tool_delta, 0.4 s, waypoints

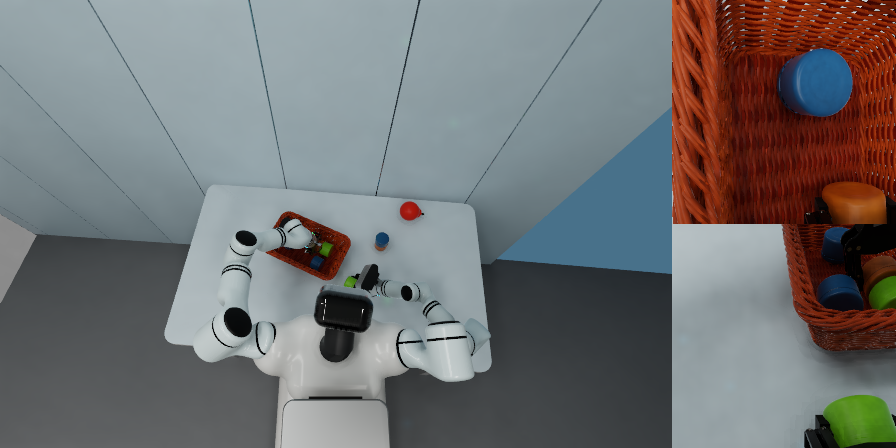R 80 1305 413, -57 76 31, 48 1 88, 51. L -58 1292 572, 16 94 29, 42 -33 85, 50. Camera 1336, 2 89 46, 100 -2 0

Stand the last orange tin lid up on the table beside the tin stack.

R535501459499500499459 L505496447500501501459
